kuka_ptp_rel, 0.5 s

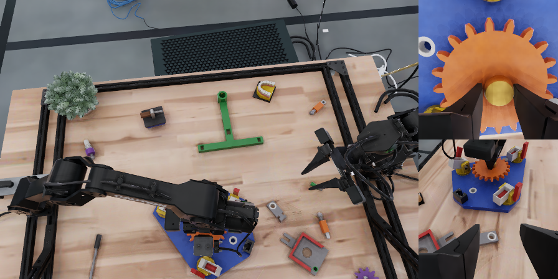R joints 14 24 24 -32 0 0, -50 -237 165, -19 81 -55, 97 22 -1, 35. L joints -13 132 115 -72 -1 84, -109 18 62, 1 0 -100, 13 99 1, 24. Camera -247 8 884, 41 -3 -91, -10 -99 -2

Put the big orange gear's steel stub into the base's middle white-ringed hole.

R: GRIP(35.8)
L: PTP_REL {A1 0.26, A2 -0.40, A3 -2.83, A4 2.93, A5 0.49, A6 0.25}
L: GRIP(12.8)
